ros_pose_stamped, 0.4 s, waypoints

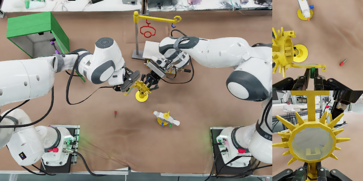R 278 13 110, -67 65 -36, 70 71 0, 17. L 261 101 197, -20 -17 -97, -73 68 3, 10. Camera -38 26 1051, 32 2 -95, 0 -100 -2
right_pose: {position: {x: 0.2784, y: 0.0131, z: 0.1099}, orientation: {x: -0.313, y: -0.761, z: -0.214, w: 0.526}}
right_gripper: {position: 0.0171}
left_pose: {position: {x: 0.2613, y: 0.1014, z: 0.1968}, orientation: {x: 0.398, y: -0.908, z: 0.038, w: 0.124}}
left_gripper: {position: 0.0101}

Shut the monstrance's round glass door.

right_pose: {position: {x: 0.2764, y: 0.0148, z: 0.1099}, orientation: {x: -0.312, y: -0.761, z: -0.214, w: 0.527}}
right_gripper: {position: 0.0001}
left_pose: {position: {x: 0.2395, y: 0.0897, z: 0.1978}, orientation: {x: 0.572, y: -0.810, z: 0.074, w: 0.105}}
left_gripper: {position: 0.0000}
